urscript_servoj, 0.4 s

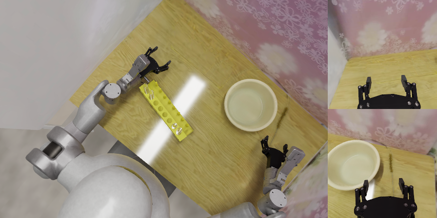R joints -5 14 25 -116 -15 55 52, 461 -341 174, 78 18 -60, 24 -97 1, 71. L joints 21 14 0 -119 -12 24 -4, 463 223 171, 95 -15 -28, -16 -99 -2, 71. Camera 216 13 1214, 8 7 -99, 62 -79 0
servoj([-0.0831, 0.2431, 0.4323, -2.0320, -0.2654, 0.9651, 0.9124]) # right
rq_move(0) # right
servoj([0.3630, 0.2506, -0.0046, -2.0855, -0.2047, 0.4151, -0.0628]) # left
rq_move(0) # left

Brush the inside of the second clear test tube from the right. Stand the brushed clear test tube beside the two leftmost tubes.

servoj([-0.0737, 0.2231, 0.4367, -1.9796, -0.2610, 0.9071, 0.8918]) # right
rq_move(160) # right
servoj([0.3143, 0.2703, -0.0537, -2.1713, -0.2484, 0.5529, -0.0771]) # left
rq_move(109) # left
